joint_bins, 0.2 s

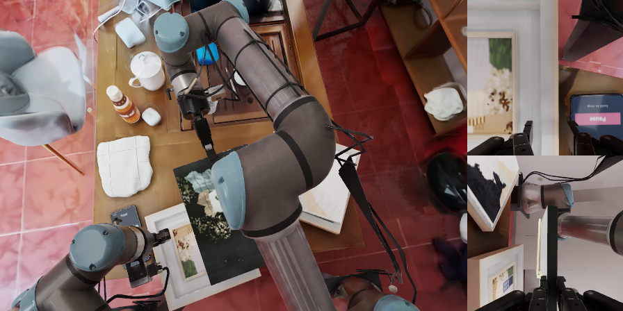R joints 110 -29 40 -19 -83 -87, 420 27 175, -97 -22 -14, -15 1 99, 14. L joints 38 -120 156 -128 -91 -65, 234 215 51, 2 -4 -100, -22 98 -5, 43. Camera 201 0 851, 30 -4 -95, -13 -99 0

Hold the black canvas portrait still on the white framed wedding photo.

128 128 128 128 128 128 0 128 130 129 125 128 128 128
